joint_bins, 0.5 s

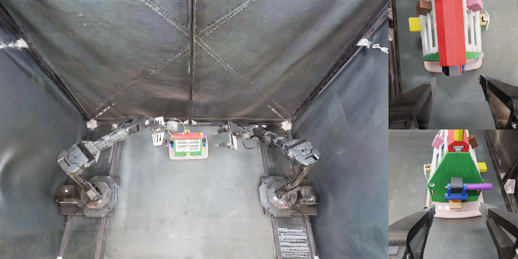R joints -65 10 36 -92 -58 48, 284 -138 118, -3 90 -42, 100 4 1, 59. L joints 46 7 13 -21 54 54, 272 119 142, 0 -42 -91, -100 -2 1, 60. Camera -208 8 1243, 44 -2 -90, 0 -100 3

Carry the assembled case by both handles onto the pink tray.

128 128 128 128 128 128 248 128 128 127 128 130 130 247
